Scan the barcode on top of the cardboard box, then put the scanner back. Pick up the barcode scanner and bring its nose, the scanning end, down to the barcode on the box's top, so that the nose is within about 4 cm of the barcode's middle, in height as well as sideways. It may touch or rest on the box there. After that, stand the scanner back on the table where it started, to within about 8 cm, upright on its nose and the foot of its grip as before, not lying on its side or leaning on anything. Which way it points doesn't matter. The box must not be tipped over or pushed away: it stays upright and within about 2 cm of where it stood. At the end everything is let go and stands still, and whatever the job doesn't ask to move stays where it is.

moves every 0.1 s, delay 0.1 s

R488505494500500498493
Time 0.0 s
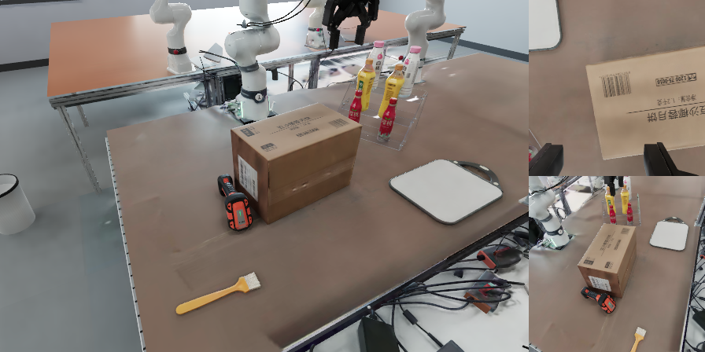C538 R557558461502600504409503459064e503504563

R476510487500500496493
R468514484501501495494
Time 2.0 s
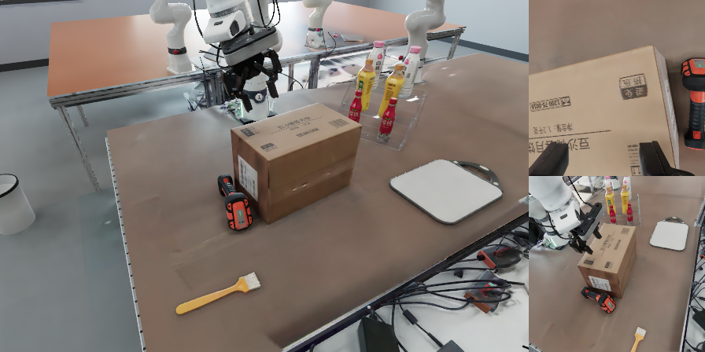C538 R498586431532594506412532464057e492511544

R475516485500500496500
R475516486500500495500
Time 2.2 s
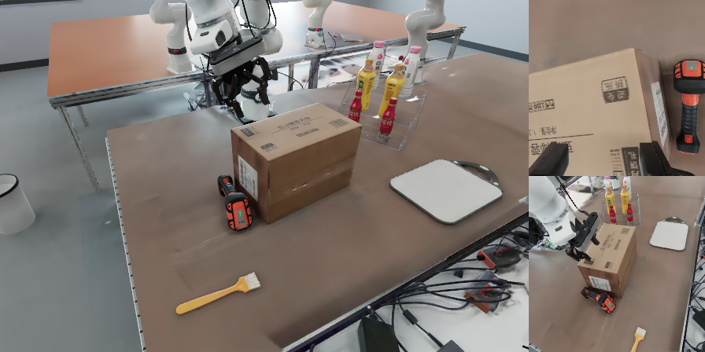C538 R493590428535594506413534464057e491514540

R476517486501500495500
R476519486501500495500
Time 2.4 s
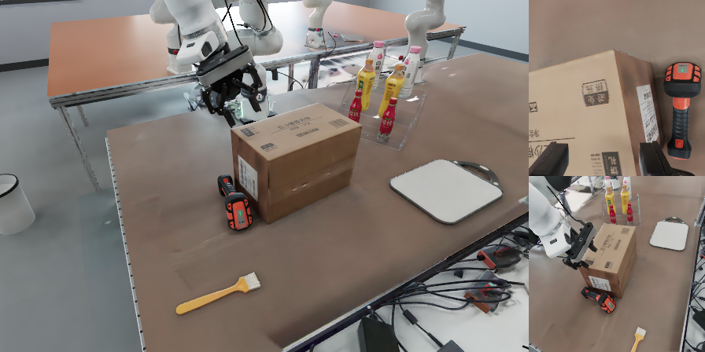C538 R487594425538592507414538465057e489518536

R478520485501500496500
R479522487500501496500
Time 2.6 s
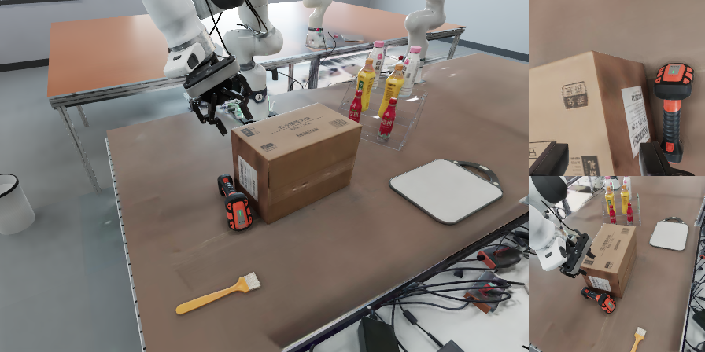C538 R482599422541591507415541465057e486521531

R481523489500500495500
R482525490500500495500
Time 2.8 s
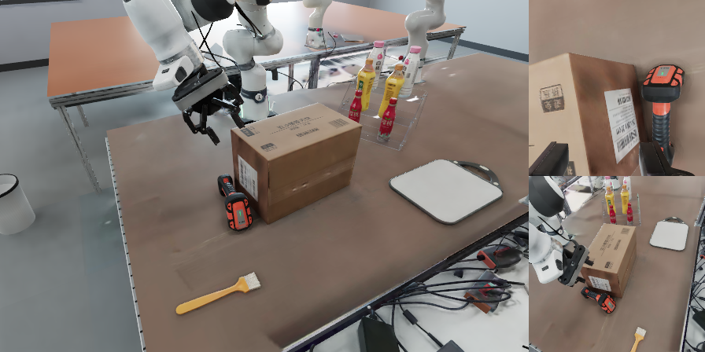C538 R478604420544590507417543466057e484525527

R485528490501500495500
R489529491501500495500
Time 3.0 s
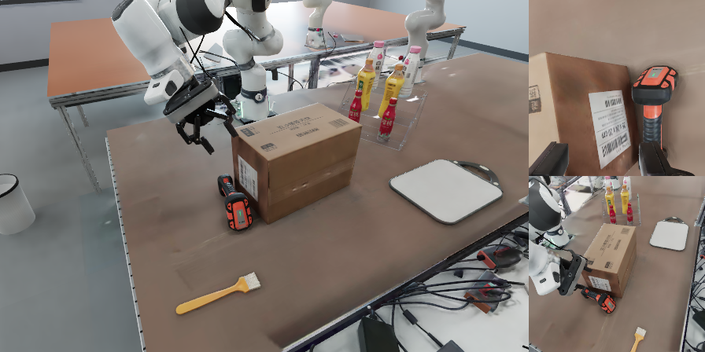C538 R474610418547588507418546466057e481530524

R491530493500501496500
R493531495
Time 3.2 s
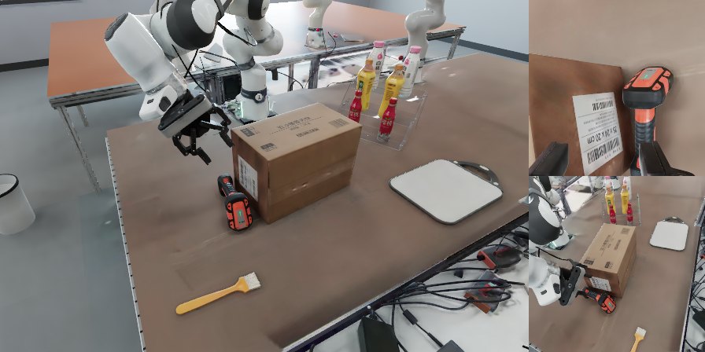C538 R472617417549587508419549467057e479534521

R496532497500500498500
R500531497
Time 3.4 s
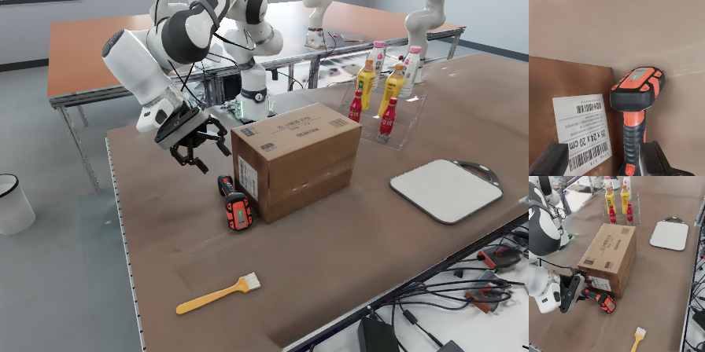C538 R471624417550586508420550467057e478536519

R498520497
R499514498
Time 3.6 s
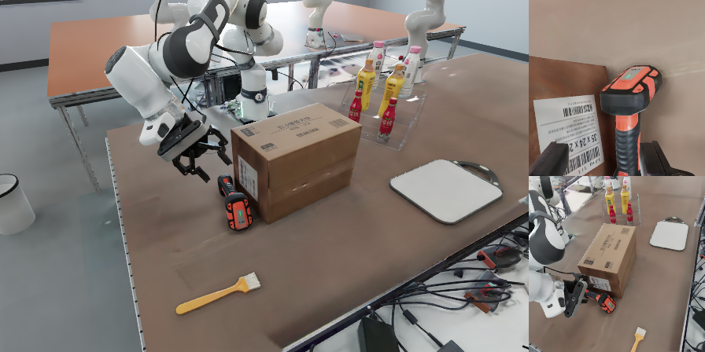C538 R471630416551586508420550467057e478538518

R501511499
R501516499
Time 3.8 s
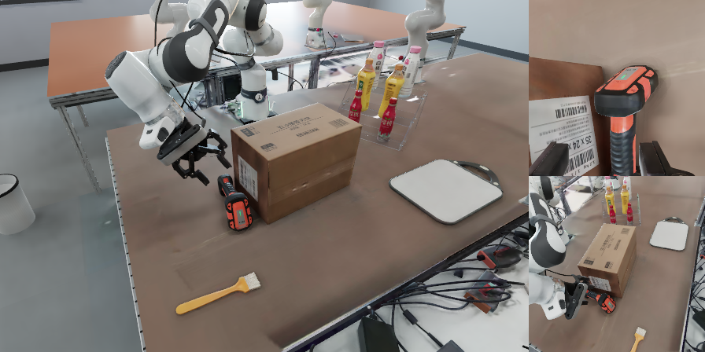C538 R471632416551586508420550467057e478540517

R500515499
R500509499
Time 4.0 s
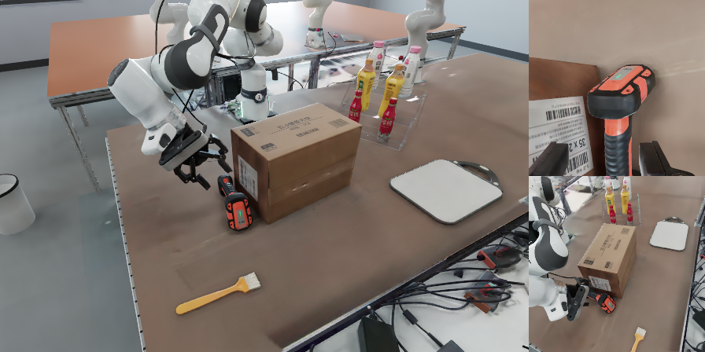C538 R471635416551586508420550467057e478540517

R500506499
R500507499
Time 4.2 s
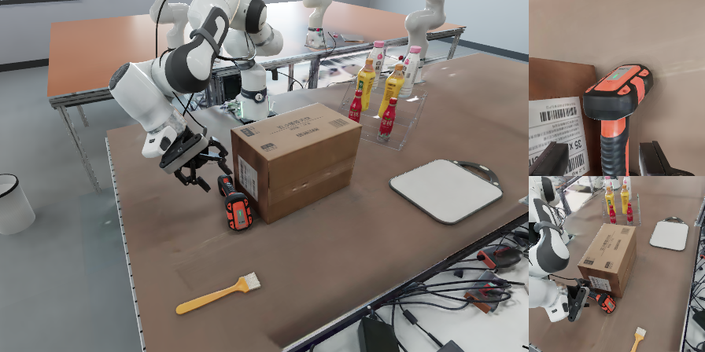C538 R471637416551586508420550467057e478541516

R500508499
R501507499
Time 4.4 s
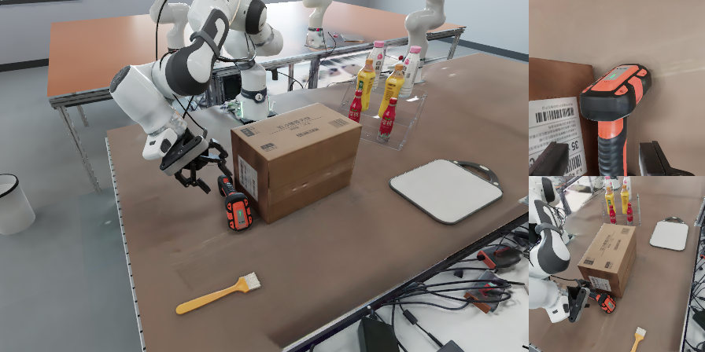C538 R470638416551586508420550467057e478542516

R501506500
R500503500
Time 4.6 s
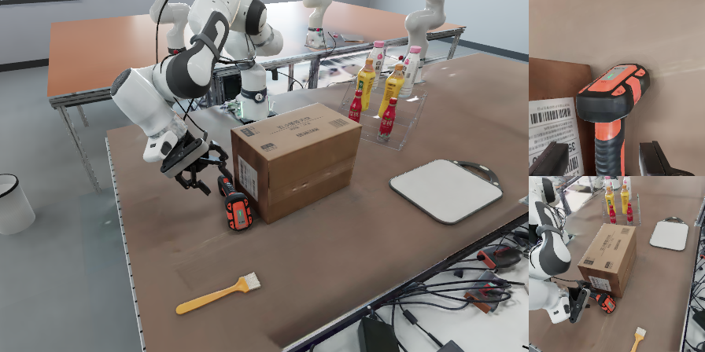C538 R471640416551586508420550467057e478542516

R500501499
hold
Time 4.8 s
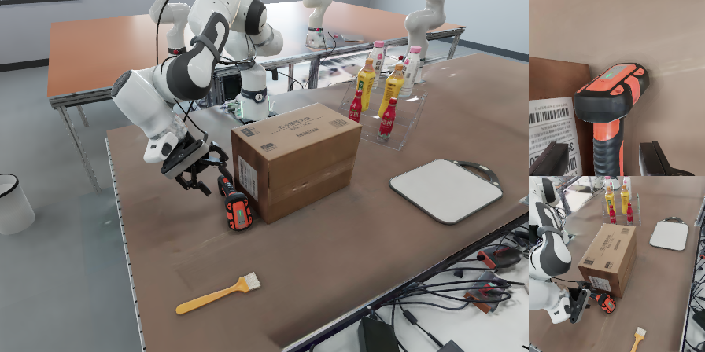C538 R470640416551586508420550467057e478542516

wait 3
R506513504
R511525508500499500500
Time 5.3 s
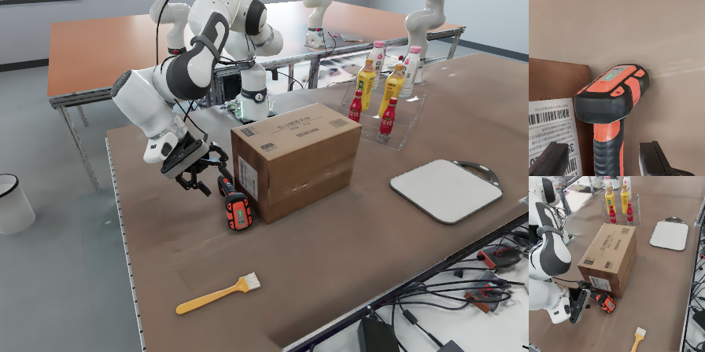C538 R471641416551586508420551467057e478542516

R512530510499498500500
R509519506
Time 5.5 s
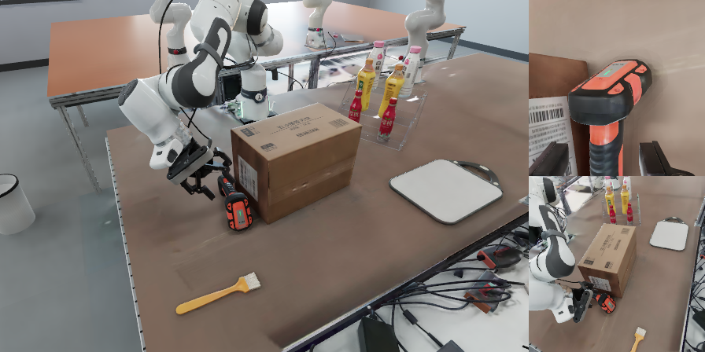C538 R474648418551586509421550466057e479542516

R506511503
R507510503500499500500
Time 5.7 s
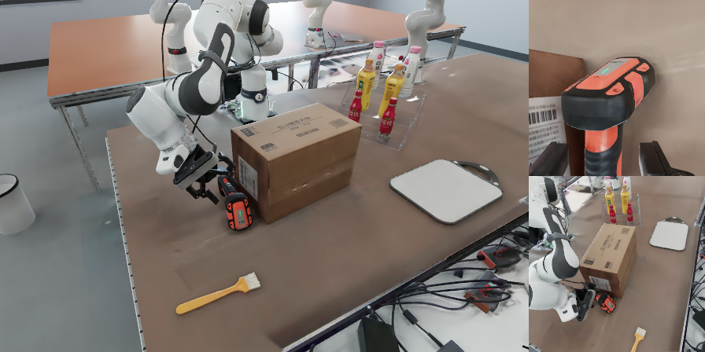C538 R475651419551586508421550465057e480542515

R508512502
R506511501
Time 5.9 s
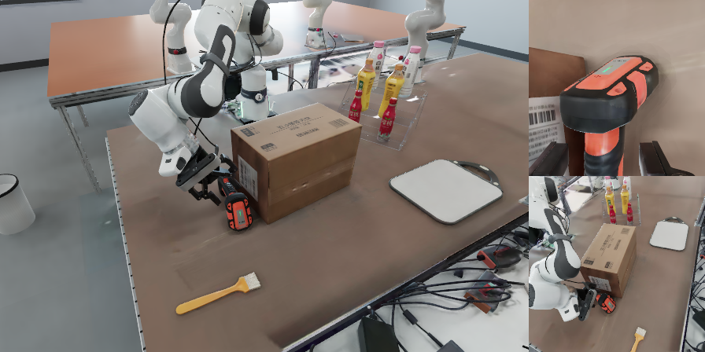C538 R477653419551586509421550465057e480543515

R503508501
R503505501
